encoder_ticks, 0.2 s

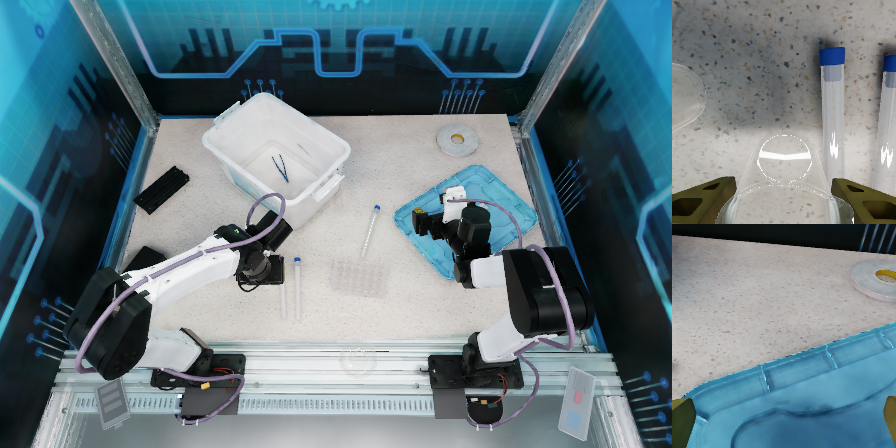R joints 4 90 21 46 -7 -5, 382 -253 86, 90 20 -38, 23 -97 3, 93. L joints -38 79 46 -48 -7 -39, 205 171 62, 20 0 -98, 4 -100 1, 45. Camera -169 0 953, 50 0 -87, 0 -100 0
2096,3069,2287,2572,1967,1989,93,1616,2945,2567,1502,1970,1599,45

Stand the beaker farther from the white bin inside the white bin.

2096,3069,2287,2572,1967,1989,93,1615,2916,2590,1445,1970,1598,28
